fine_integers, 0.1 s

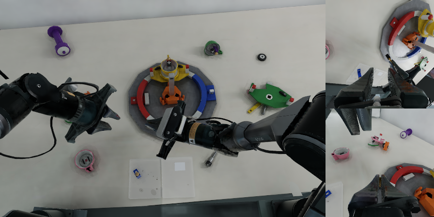R 251 47 79, 39 83 -40, 91 -39 8, 5. L 241 146 144, 10 -46 -88, 59 -68 42, 31. Camera 2 0 695, 43 2 -90, -4 -100 -4
25145,4718,7907,-18462,-12890,-12843,468,24087,14620,14416,25107,8655,-712,3080

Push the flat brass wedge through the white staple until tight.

25145,4731,7902,-18459,-12891,-12841,0,24777,12899,13368,24274,10224,-2942,3202
